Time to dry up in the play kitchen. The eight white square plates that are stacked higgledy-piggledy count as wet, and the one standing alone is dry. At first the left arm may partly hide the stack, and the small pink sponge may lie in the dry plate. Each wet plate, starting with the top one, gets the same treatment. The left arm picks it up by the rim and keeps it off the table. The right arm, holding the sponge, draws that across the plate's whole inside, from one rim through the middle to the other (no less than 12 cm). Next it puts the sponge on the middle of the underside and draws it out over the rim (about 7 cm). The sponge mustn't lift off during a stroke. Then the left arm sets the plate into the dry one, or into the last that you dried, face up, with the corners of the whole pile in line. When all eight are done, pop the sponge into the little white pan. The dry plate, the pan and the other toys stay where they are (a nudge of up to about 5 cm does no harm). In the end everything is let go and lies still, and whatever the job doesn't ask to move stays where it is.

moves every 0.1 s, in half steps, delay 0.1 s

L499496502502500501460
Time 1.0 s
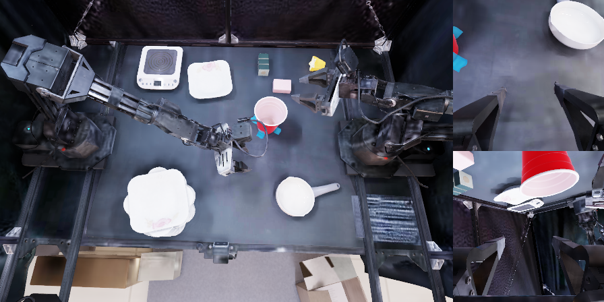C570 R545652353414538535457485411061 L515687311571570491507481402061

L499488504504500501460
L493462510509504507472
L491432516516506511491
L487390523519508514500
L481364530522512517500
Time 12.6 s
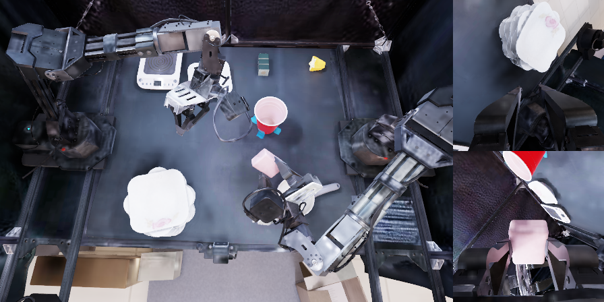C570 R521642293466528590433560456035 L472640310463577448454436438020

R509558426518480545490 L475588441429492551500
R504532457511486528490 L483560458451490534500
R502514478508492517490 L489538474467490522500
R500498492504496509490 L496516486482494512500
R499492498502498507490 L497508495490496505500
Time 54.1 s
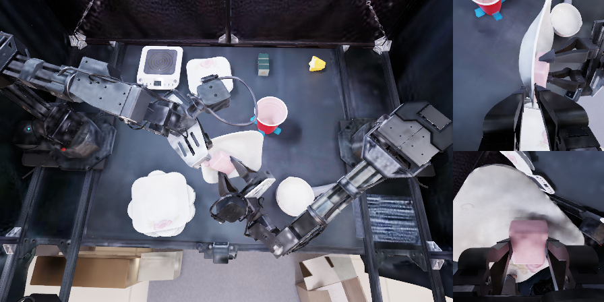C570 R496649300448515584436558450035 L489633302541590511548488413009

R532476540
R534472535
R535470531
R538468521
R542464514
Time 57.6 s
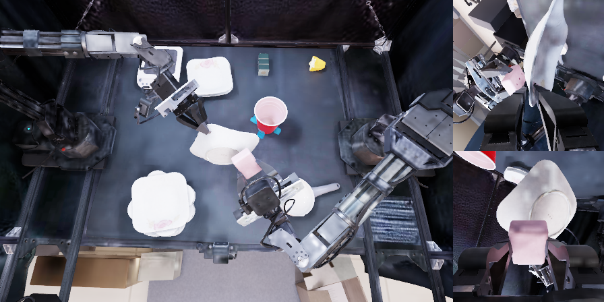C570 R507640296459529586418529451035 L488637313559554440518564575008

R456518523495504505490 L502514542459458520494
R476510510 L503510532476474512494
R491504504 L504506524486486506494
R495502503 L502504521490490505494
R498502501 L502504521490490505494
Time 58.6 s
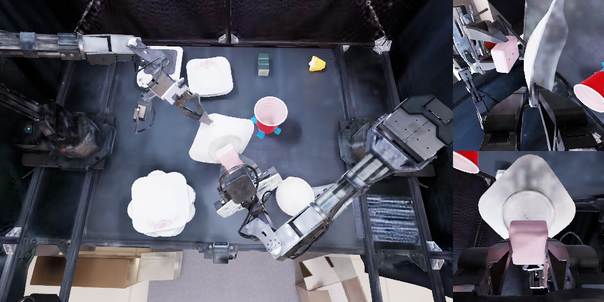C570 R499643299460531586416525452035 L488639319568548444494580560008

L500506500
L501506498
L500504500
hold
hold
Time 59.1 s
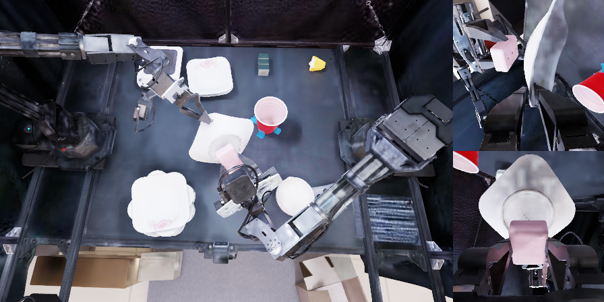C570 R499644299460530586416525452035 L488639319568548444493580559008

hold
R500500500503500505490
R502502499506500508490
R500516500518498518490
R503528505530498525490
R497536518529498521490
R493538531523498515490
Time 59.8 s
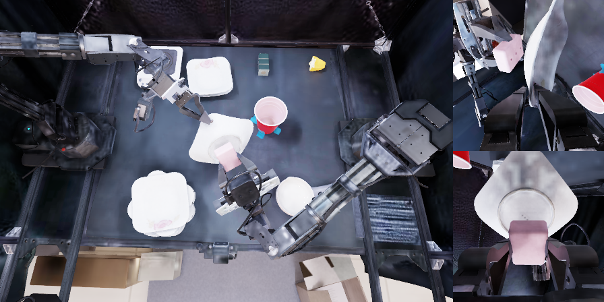C570 R498645301457516589413518455035 L488639319568548444493580559008

R488534540515498506490
R488532551508500500490
R493522540
R501514525
R514508516
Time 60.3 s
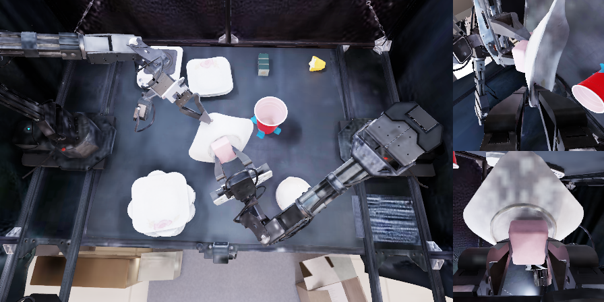C570 R495650308456507589412516455035 L488639319568548444493580559008

R524504517
R533498522
R541492524
R544490527 L501500496
R547490526 L500500494
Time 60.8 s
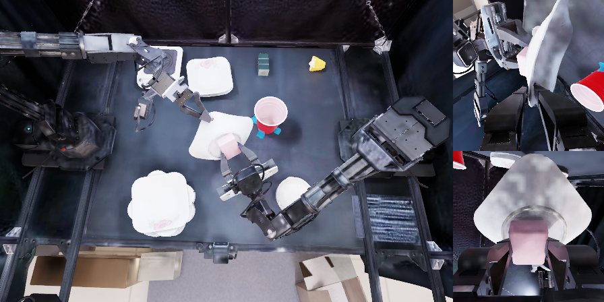C570 R500651310455506589413517454035 L488639320568548445492580559008

R546492528 L500500494
R548492528 L500500494
R546498534 L500500494
R545502540 L500498494
R540504549 L500500494
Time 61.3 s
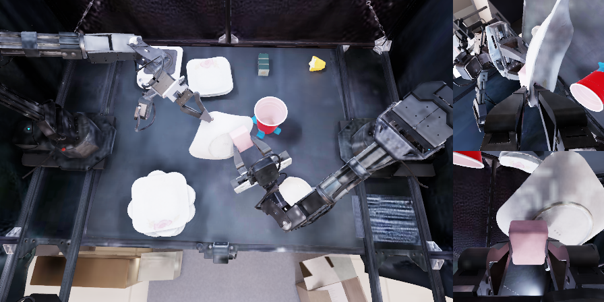C570 R507649315454506589413516454035 L488640320568548445492580559008

R538508557 L500498494
R536512562501504496490 L499498496
R535512568501506496490 L500498494
R528508554501506496490
R524506538
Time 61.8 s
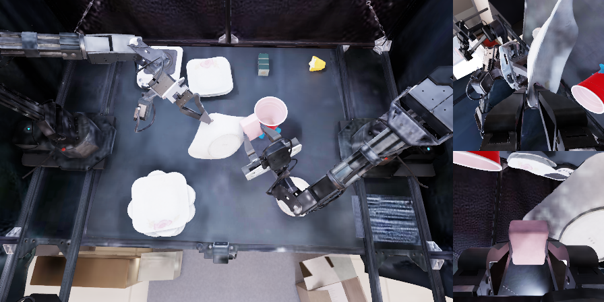C570 R514650324454507589413516454035 L488640319567548444493580559008

R522500517 L500500506
R521498500 L500498506
R535490466 L498500516509498496493
R548484435 L495502526519498493493
R558482413 L487506554543500487493
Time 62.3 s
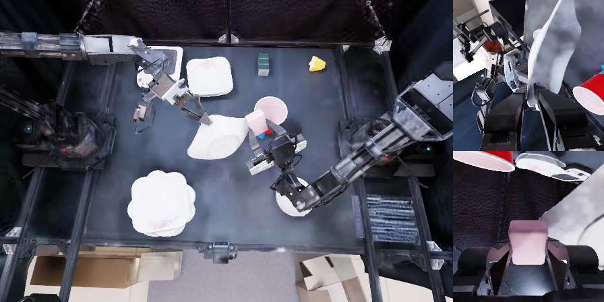C570 R518649324457507590412517456035 L488640319567548444494579561008

R563482410498498499490 L478510577562502480494
R551488438 L476522606581502479493
R536492462 L476532626589500480494
R521496485 L476544635597500482494
R512498493 L478552637600502485494
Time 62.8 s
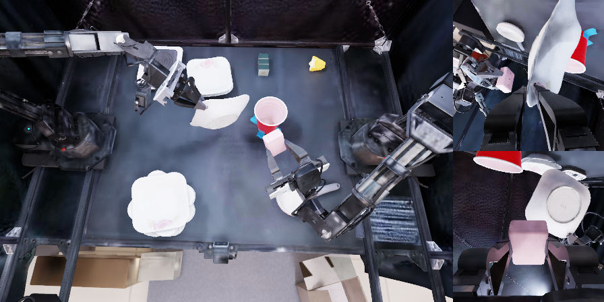C570 R527646310456508590412516455035 L484644335573561468508538592008

R507498496 L478558635602506492494
R507500496 L478564635603510496494
R507500496 L473572630605514503494
R507500496 L470584629607516510494
R505500497 L463592614605520518493
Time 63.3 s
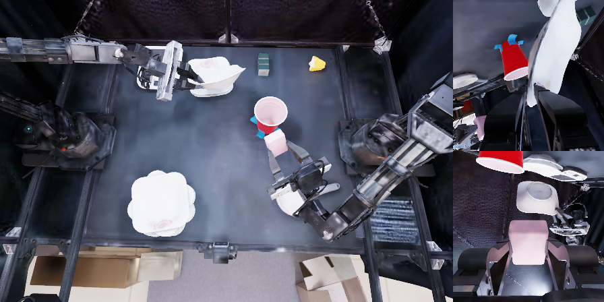C570 R528646310456508590412516456035 L481657360575565510519464591008

R502498499 L458592602604524523494
L461572578583520522494
L467556559565516519494
L476530539538506511494
L483516524521502506494
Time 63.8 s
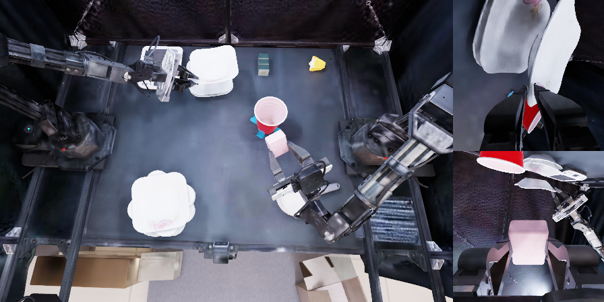C570 R528646309456508590412516456035 L474672376571560536539423551008

L487508517512502503494
L492504514509502505494
L492504514507502504494
L492502512508502502494
L494500515508500502494
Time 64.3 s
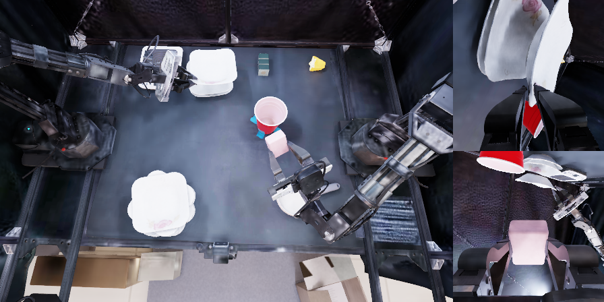C570 R528646309456508590412517456035 L474673376570560538540422548008

L494500513506500502494
L496502507
L497500503
hold
hold
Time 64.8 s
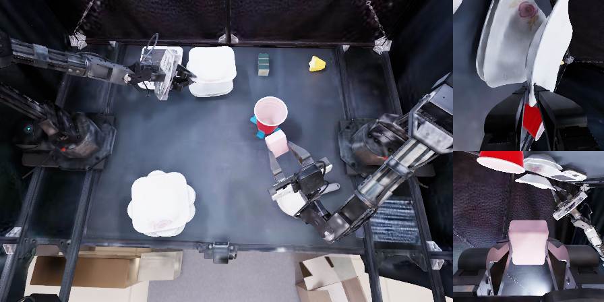C570 R528646309456508590412517456035 L473673378570559540541421546008

hold
hold
L496518505501496502494
L494532507501494504494
L496538507498492506494
L498526501498496506494
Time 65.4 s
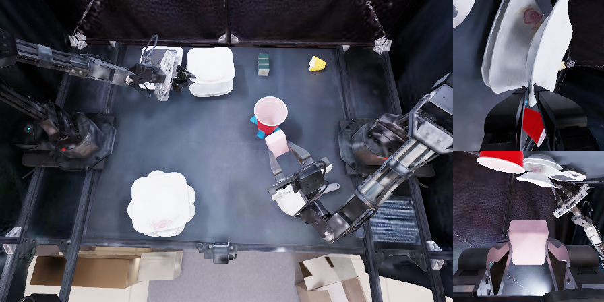C570 R528646309456508590412517456035 L472677380568560542541421547008

L501522498
L504522495
L502522494
L502518494500500500494
L503516497
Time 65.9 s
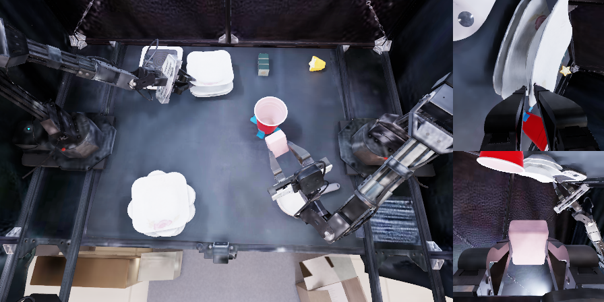C570 R528646309456508590412517456035 L471681381566562543541422548008

L504516495
L502516492
L502514492
L502510492499502502514
L500508494498500501513
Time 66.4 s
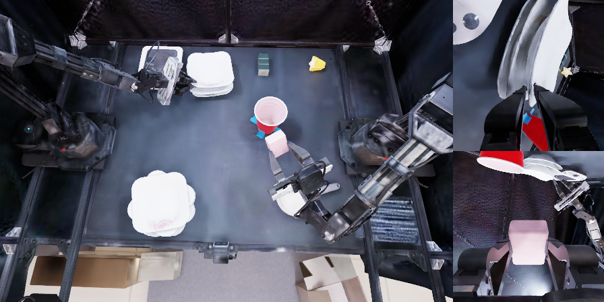C570 R528646309456508590412517456035 L471684381566561544541422547008

L500508494498500501509
L500506494
L500506494
L499506496
L499504496
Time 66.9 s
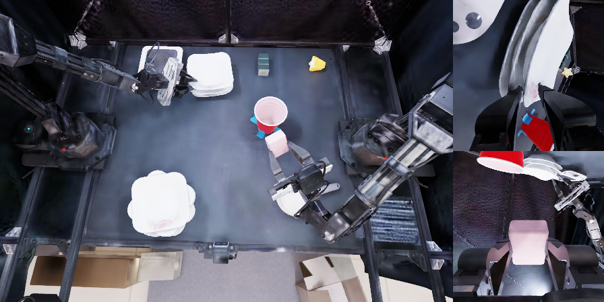C570 R528646309456508590412517456035 L471684380566561544541422548019

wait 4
L499500498
L497498495
L489494487
L483488479
L478488467501504502500
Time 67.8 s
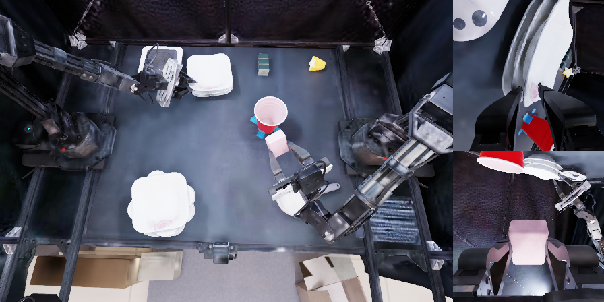C570 R528646309456508590412517456035 L470684379565562544541423548019

L476488460499506504500
L496500443498522514500
L515514427495538524500
L538526405491562533500
L558528390490580537500
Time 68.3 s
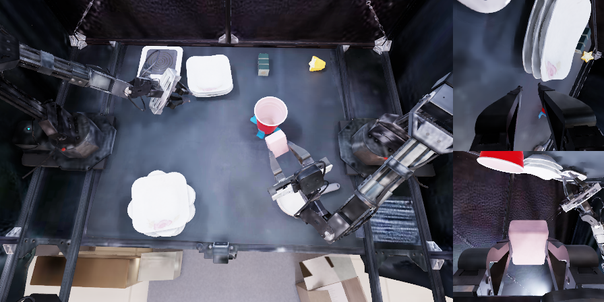C570 R528646309456508590412517456035 L469686367563571531558430541019

L558524377489596532500
L554516370486602527500
L542498366481602517500
L532488366480604513500
L520472373476608504500
